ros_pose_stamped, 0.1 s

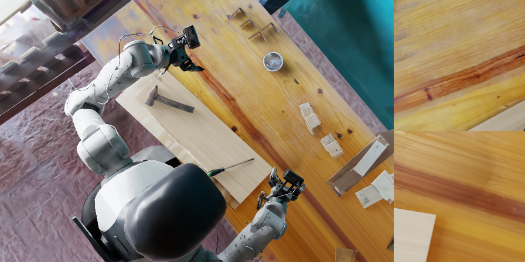R 443 -237 146, 78 22 -59, 29 -96 3, 120. L 446 340 304, 78 -26 -57, -33 -94 -2, 119. Camera 177 44 1456, 8 7 -99, 77 -63 2
right_pose: {position: {x: 0.4429, y: -0.2370, z: 0.1459}, orientation: {x: -0.880, y: -0.138, z: -0.451, w: 0.052}}
right_gripper: {position: 0.1202}
left_pose: {position: {x: 0.4461, y: 0.3402, z: 0.3036}, orientation: {x: 0.874, y: -0.153, z: 0.456, w: 0.067}}
left_gripper: {position: 0.1191}

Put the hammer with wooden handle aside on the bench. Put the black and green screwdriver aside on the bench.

right_pose: {position: {x: 0.4296, y: -0.2282, z: 0.1422}, orientation: {x: -0.870, y: -0.214, z: -0.439, w: 0.064}}
right_gripper: {position: 0.1141}
left_pose: {position: {x: 0.4315, y: 0.3416, z: 0.2871}, orientation: {x: 0.879, y: -0.177, z: 0.438, w: 0.067}}
left_gripper: {position: 0.1137}
